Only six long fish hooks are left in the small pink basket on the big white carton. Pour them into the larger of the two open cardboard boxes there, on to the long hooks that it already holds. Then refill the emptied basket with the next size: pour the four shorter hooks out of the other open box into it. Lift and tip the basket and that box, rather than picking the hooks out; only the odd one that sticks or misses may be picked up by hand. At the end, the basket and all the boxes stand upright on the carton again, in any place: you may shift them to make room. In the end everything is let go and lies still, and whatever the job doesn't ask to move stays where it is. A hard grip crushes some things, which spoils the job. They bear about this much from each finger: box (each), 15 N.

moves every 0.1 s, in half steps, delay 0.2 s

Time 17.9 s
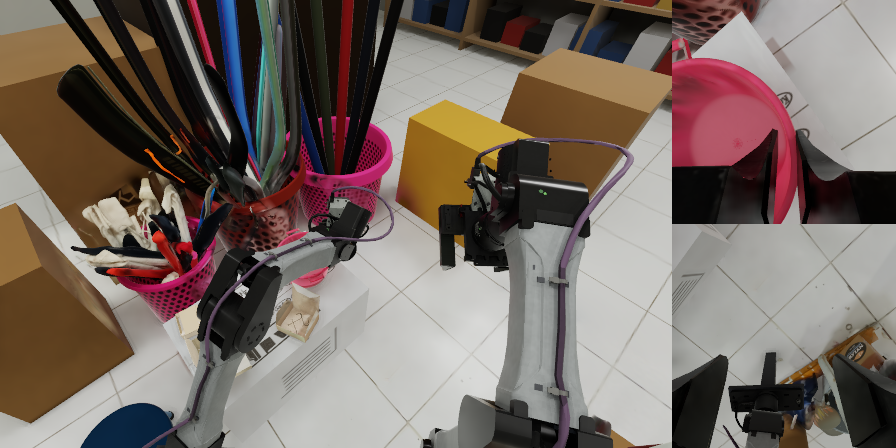C546 R555624348507589546600496494087 L491679405484562577599511512028

R396532532558444515500 L499456480496498501500
R391536538562442518500 L498404459493496503500
R387540539564440520500 L504356446494500499500
R384538541566440520500 L513312443502502490500
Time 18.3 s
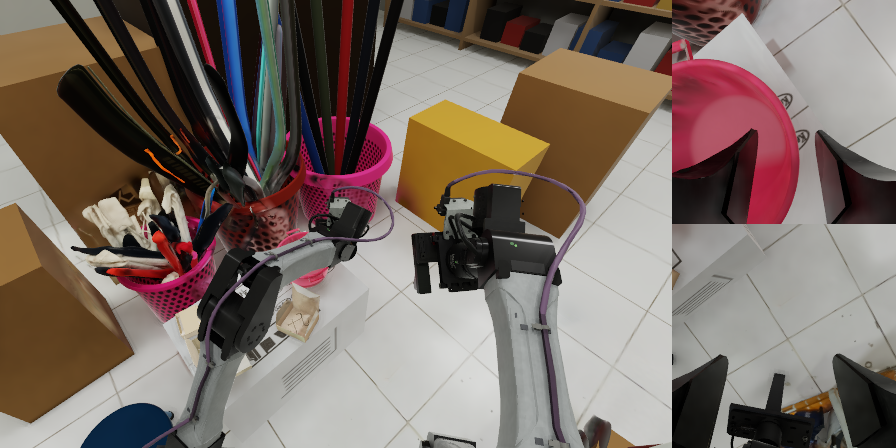C546 R542636346488581557599504515087 L491679404483562576599512512046

R385532539568440521500 L468338418492506489500
R383528536568440521500 L423384397478508488500
R390524533566442520500 L387424381467512491500
R394520530564446520500 L367448380460512494500
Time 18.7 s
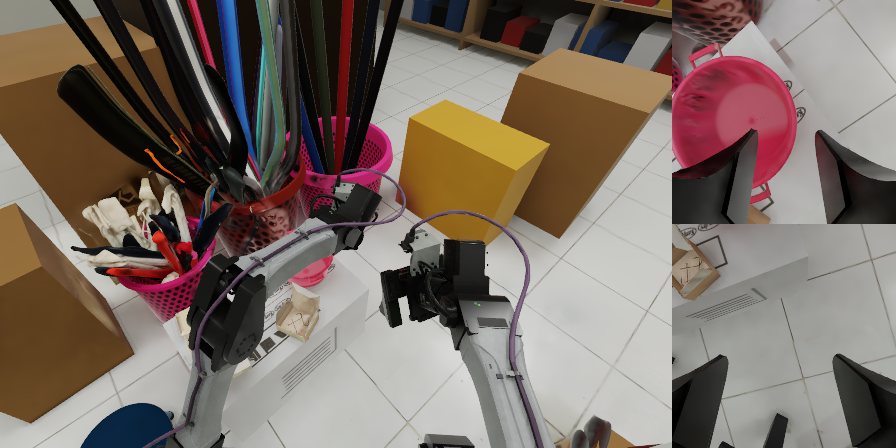C546 R526653345464567564590509542087 L493659397487563576599511508046

R403518527560450519500 L368450384461514492500
R407516526556452519500 L381442382463516490500
R415510525554456518500 L387440379466518487500
R420508520550458518500 L390440374466520487500
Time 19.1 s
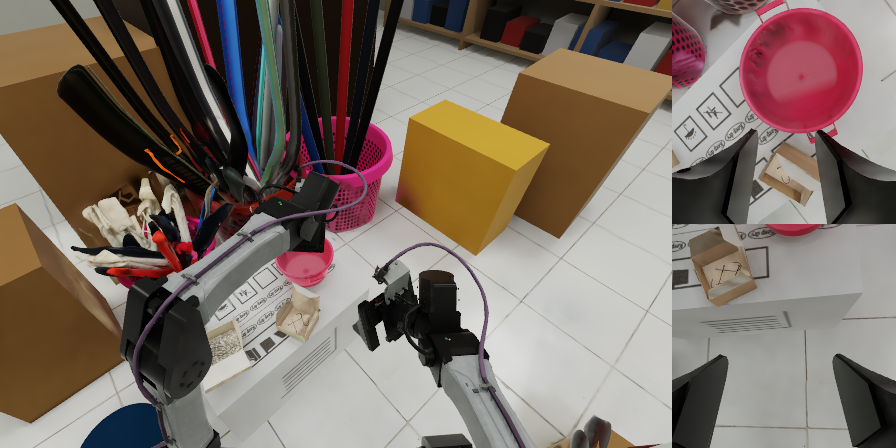C546 R512666344442552563577508563087 L472650383489573567599510505046

R427500515550462518500 L393426378472520486500
R431496514548464518500 L401410383476522482500
R436498508542468517500 L404408386478522482500
R441502505538470516500 L406408388483520481500
